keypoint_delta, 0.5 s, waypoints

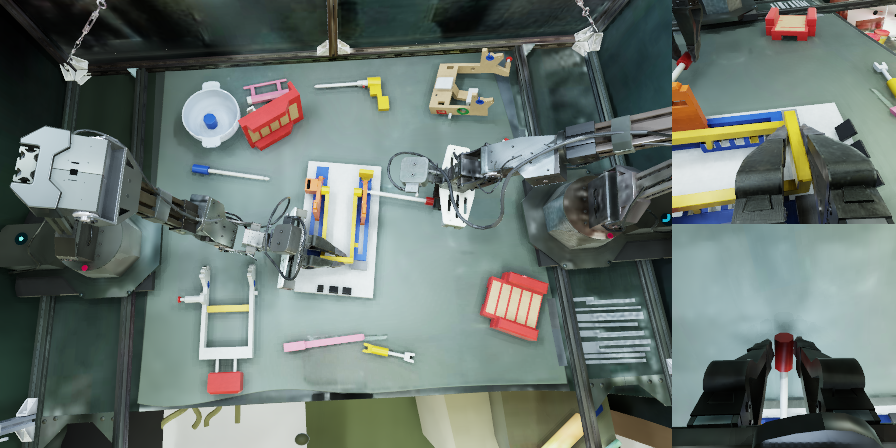R 198 825 266, -20 98 3, -14 1 -99, 16. L 2 813 145, 95 27 -15, -16 -1 -99, 10. Camera 861, -1 97 26, 100 1 0

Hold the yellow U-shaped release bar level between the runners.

R493490510503503477509502508 L501499501502498510499498491
